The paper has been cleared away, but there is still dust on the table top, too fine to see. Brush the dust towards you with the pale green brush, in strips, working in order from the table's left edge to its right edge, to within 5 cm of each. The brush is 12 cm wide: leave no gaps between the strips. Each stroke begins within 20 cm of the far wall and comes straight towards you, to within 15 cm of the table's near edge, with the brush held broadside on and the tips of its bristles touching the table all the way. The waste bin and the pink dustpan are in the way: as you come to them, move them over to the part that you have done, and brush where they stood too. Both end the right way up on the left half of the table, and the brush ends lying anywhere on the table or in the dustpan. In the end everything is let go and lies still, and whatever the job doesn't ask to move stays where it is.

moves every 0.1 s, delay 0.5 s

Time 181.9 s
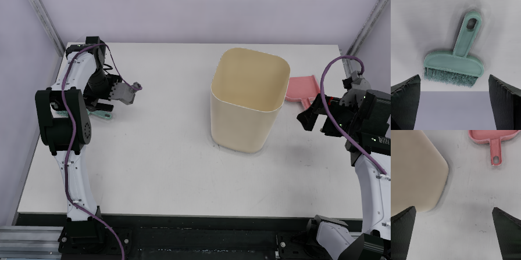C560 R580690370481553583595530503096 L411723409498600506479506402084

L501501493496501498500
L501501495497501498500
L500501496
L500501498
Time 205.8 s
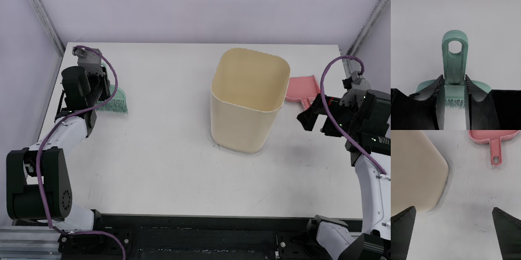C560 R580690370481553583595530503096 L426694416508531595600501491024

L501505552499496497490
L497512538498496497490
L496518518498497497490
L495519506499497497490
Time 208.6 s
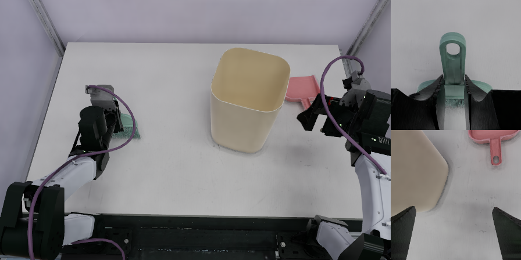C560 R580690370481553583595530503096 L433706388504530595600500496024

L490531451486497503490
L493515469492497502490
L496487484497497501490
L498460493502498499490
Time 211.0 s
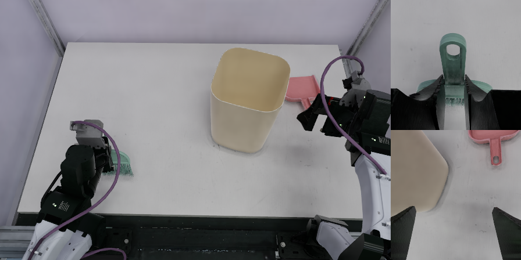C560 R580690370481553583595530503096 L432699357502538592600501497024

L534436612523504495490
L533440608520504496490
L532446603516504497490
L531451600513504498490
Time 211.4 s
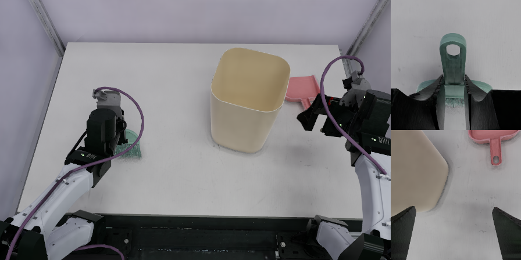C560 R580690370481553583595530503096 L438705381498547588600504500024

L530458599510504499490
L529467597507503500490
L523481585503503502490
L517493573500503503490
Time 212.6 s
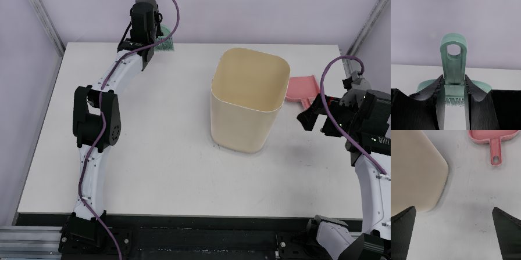C560 R580690370481553583595530503096 L460685467501521598600496500024

L507491469504504501490
L508467461508504500490
L509465447506504500490
L509468441507503499490
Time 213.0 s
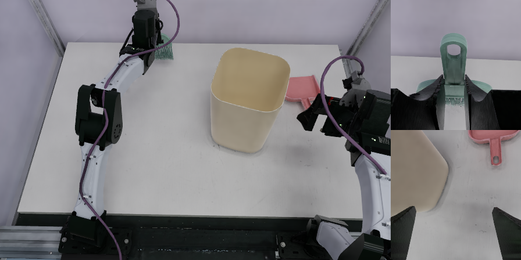C560 R580690370481553583595530503096 L459697466500527596600498500024

L511472434506503499490
L510478430506502499490
L507485427504502500490
L505492424502501500490
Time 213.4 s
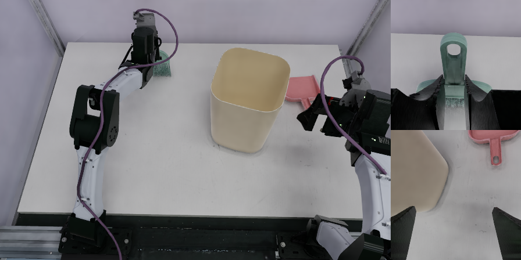C560 R580690370481553583595530503096 L457707456500532595600499501024

L503499423500500501490
L502506421498500502490
L501513419495500503490
L498520417493499504490
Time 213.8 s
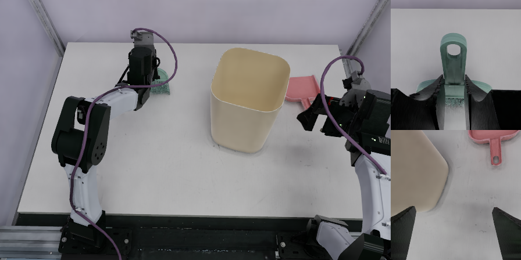C560 R580690370481553583595530503096 L457706435501533594600500499024

L495523414491499506490
L491526411490498507490
L487528410488498509490
L483530410488497510490
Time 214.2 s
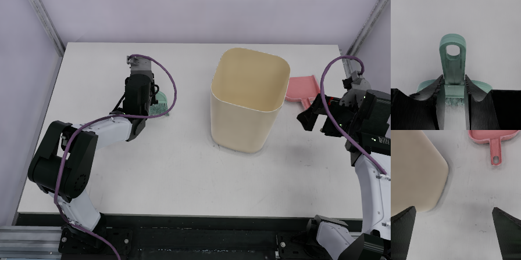C560 R580690370481553583595530503096 L456706411500532595600500499024

L481531415488497512490
L479531420489497513490
L480529430490498513490
L481528437491499513490
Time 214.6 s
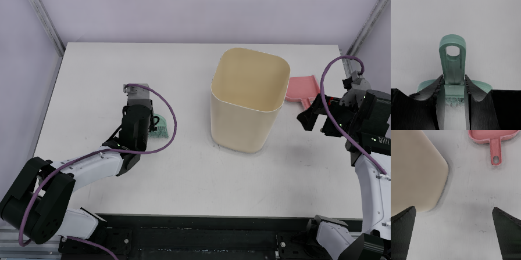C560 R580690370481553583595530503096 L456706387501531595600500499024

L483519453493499512490
L485509467495499510490
L489484482498498506490
L497460491500499502490
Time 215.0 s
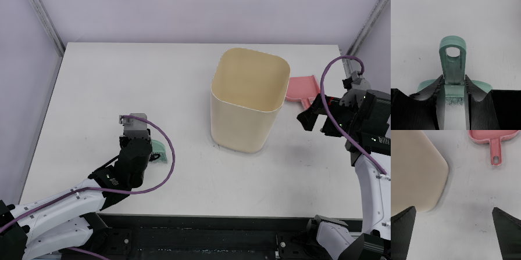C560 R580690370481553583595530503096 L457706364502531595600500497024

L499462495
L499472497
L493493496500499503490
L492501496499499505490
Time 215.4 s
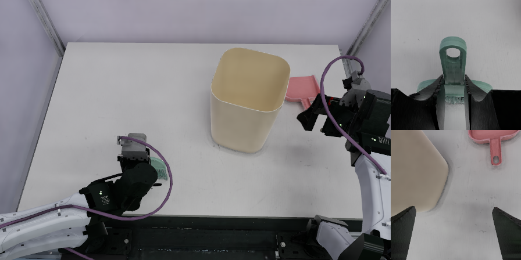C560 R580690370481553583595530503096 L457706352504532595600500495024

L494499497500499504490
L495498497500499503490
L496497498
L497496499
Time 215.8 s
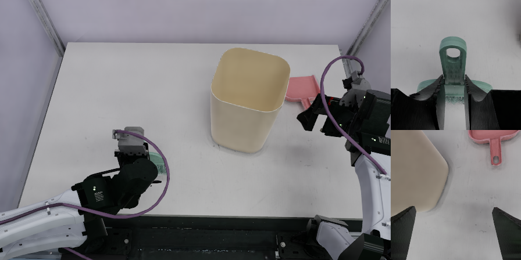C560 R580690370481553583595530503096 L458696351505531595600497496024

L499495500
L500496501
L501498501
hold
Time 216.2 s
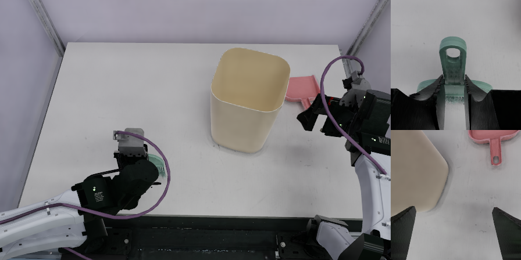C560 R580690370481553583595530503096 L457697351503532595600501496024

hold
L505495518497500500490
L509489535494500500490
L517489560494501499490
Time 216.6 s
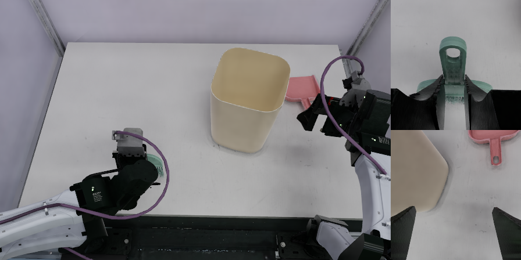C560 R580690370481553583595530503096 L456696350502531595600501497024

L528494575496505500490
L538499585498510499490
L544496592501512497490
L545482597505512494490
L545474600509511493490
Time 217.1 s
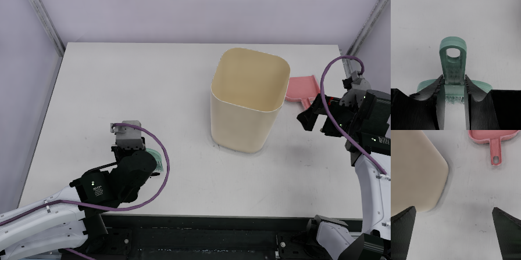C560 R580690370481553583595530503096 L455694356497533594600501503024

L542469598510510493490
L538468596510509494490
L535468595509508495490
L532468594509507496490
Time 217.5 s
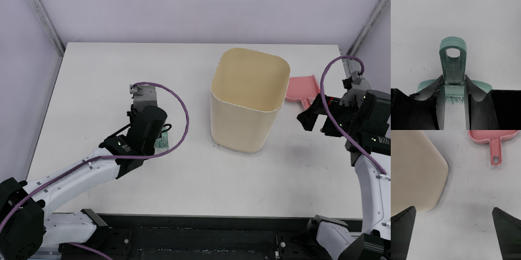C560 R580690370481553583595530503096 L461698381493542591600506505024

L531473593507507498490
L529480591504506500490
L523493580501506501490
L516504570499506502490
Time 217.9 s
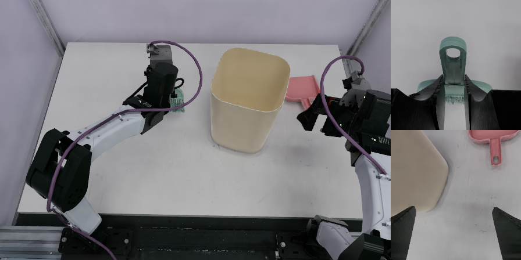C560 R580690370481553583595530503096 L472691411498537593600501502024

L507518550496506503490
L503523538496505504490
L501529519495505504490
L502529508497505503490
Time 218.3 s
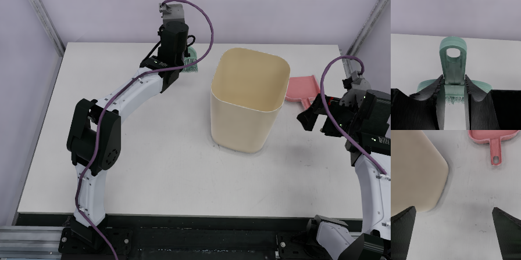C560 R580690370481553583595530503096 L482680442500526596600495501024

L503530499498505502490
L504529497500505500490
L504522489501505500490
L504506484503505498490
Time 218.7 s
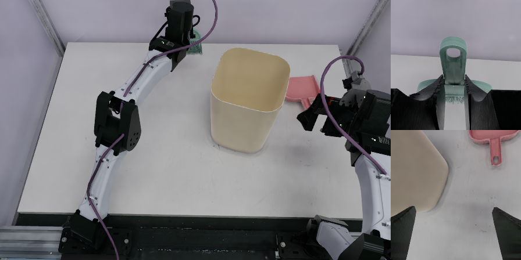C560 R580690370481553583595530503096 L485682460500526597600496501024

L506485473506505497490
L506466466509504495490
L506469453508504495490
L508471447508503495490
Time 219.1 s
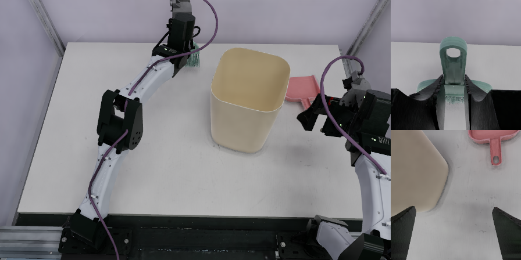C560 R580690370481553583595530503096 L484699459499535594600501501024

L506478440507502495490
L504485436506501495490
L502492432504500496490
L500497431503500497490
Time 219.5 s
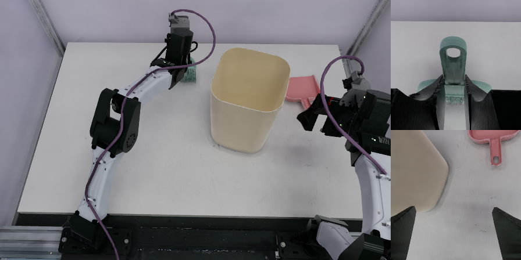C560 R580690370481553583595530503096 L482706450499539592600503500024

L499503429501500498490
L497509427499500499490
L495515424497499500490
L494520422495499502490
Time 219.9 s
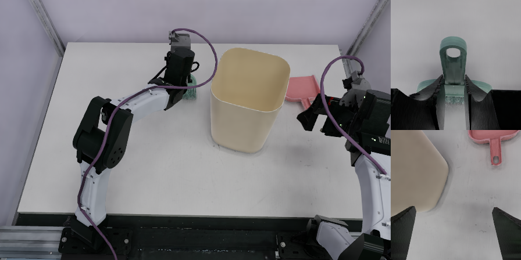C560 R580690370481553583595530503096 L482706429500539592600504499024

L491521420494499503490
L488522418494499505490
L485523418493499506490
L482524418493499507490
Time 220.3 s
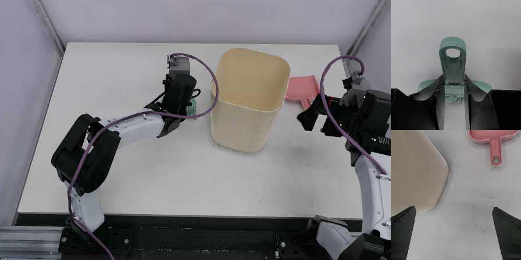C560 R580690370481553583595530503096 L482706408500538593600504499024

L481525423493499508490
L479525427493499508490
L480525436493500509490
L480524442493501509490
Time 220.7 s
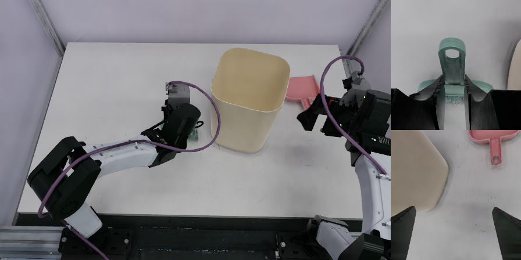C560 R580690370481553583595530503096 L482706385500537593600502499024

L481515458495500509490
L482505471497499507490
L488482485500498503490
L496459493502498499490
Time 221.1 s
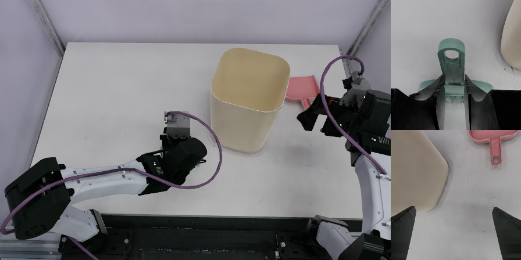C560 R580690370481553583595530503096 L482706363502538593600502496024

L499460497503498497490
L497472500503498498490
L491494499501498502490
L490506498500499505490
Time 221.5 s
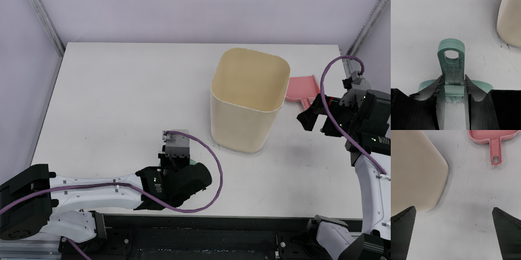C560 R580690370481553583595530503096 L482706351503539592600503495024

L492505498500499504490
L493504499500499503490
L494504499
L495504499
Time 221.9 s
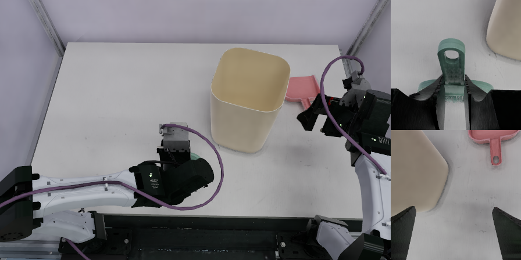C560 R580690370481553583595530503096 L484695351505536593600498496024

L496503499
L497503499
L499502500
hold
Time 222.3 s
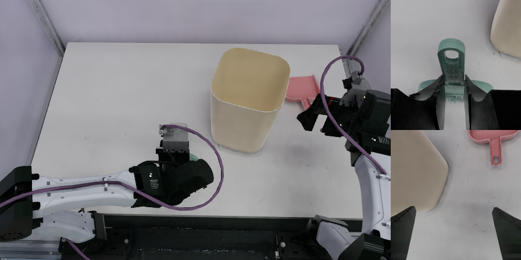C560 R580690370481553583595530503096 L482695350503536593600500496024

hold
hold
hold
R501503505 L501502501497501501490
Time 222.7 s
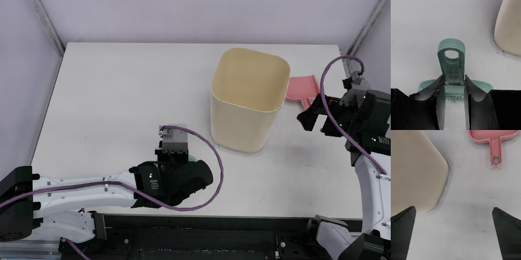C560 R580690370481553583595530503096 L481696350502536593600502497024

R503506509500500498500 L501505501494501502490
R507514523500500495495 L503515503484502505490
R511521536500500492495 L505524504475503508490
R516531554501499488489 L508535506461503509490
R518534567503498484492 L509546504451504510490
R521532577506497481488 L509554499442504506490
R524525584509497479493 L508557494437503502490
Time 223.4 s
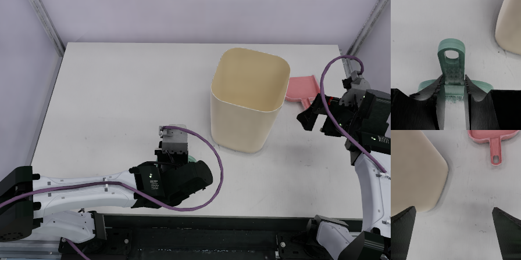C560 R580691371481554582595530502096 L481697350502538593600503497024

R523515579511497480491 L508553488438502496490
R520509571511497482495 L509547483441501491490
R514501553510498485495 L510542479450501490490
R509496540509498488500 L511538479457502490490
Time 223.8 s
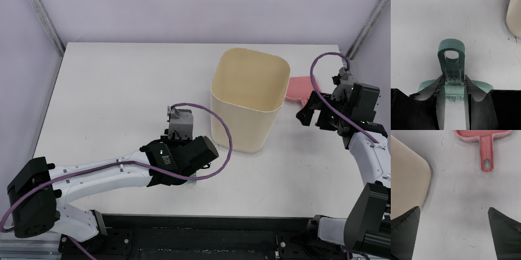C560 R584706383484562577597524500084 L482704356495563578600509499024

R504491525507498492500 L511537480464503492490
R502489517506499494500 L511537483468503493490
R500490513505499496500 L509531486475503494490
R499491511504499497500 L508524488480503495490
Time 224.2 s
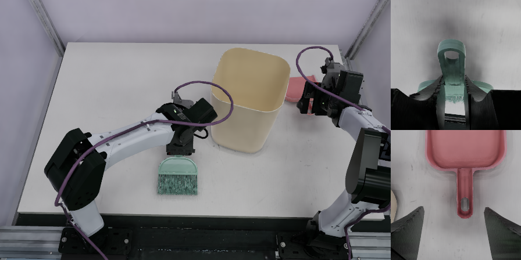C560 R591718402491563577599510503074 L482720359492593536600509500024

R498491510504499497500 L506517490487503495490
R498492510504499497500 L506514493491502496490
R498493508503499498500 L504510495493502497522
R499496506 L503508495493501497522
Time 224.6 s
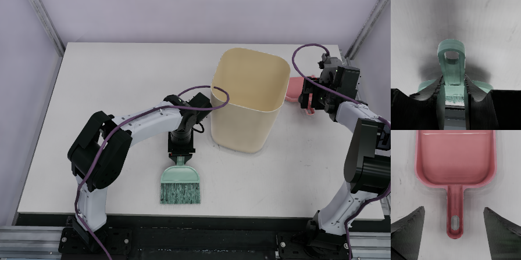C560 R593719408495561579600504504073 L483732356495600506600505499024

R500498503 L503507495493501497521
L503506495493501497500
L502505495494501497500
L502505495494501497500
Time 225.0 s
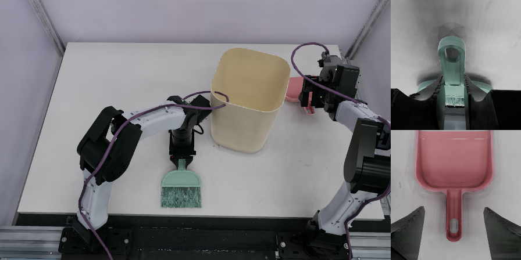C560 R593717409495560580600502505073 L483736354496600497600504498024

L502504496495500498500
L502502496496500498500
L503500498
L503500499
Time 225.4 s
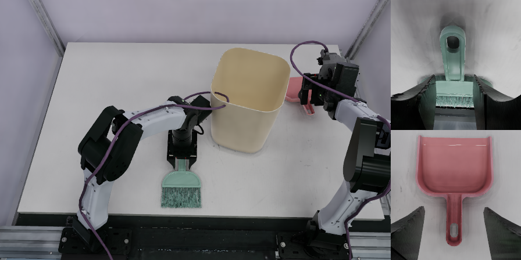C560 R593716411495559581600501505073 L483737354496600497600504497045

hold
hold
hold
hold
